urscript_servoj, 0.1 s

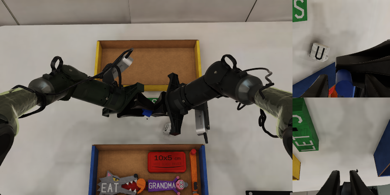R joints 27 107 -58 55 44 77, 275 -20 105, -3 65 -76, -100 1 4, 9. L joints -23 110 -57 -74 52 29, 277 10 127, -6 -79 -61, 10 -62 78, 37. Camera -9 -11 857, 40 2 -92, 0 -100 -2
servoj([0.4786, 1.8657, -1.0149, 0.9553, 0.7744, 1.3471]) # right
rq_move(232) # right
servoj([-0.3992, 1.9209, -0.9878, -1.2958, 0.9043, 0.4992]) # left
rq_move(161) # left

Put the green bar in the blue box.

servoj([0.4874, 1.8429, -1.0178, 0.9560, 0.7615, 1.3465]) # right
rq_move(255) # right
servoj([-0.4005, 1.9193, -0.9865, -1.2987, 0.8886, 0.5012]) # left
rq_move(164) # left
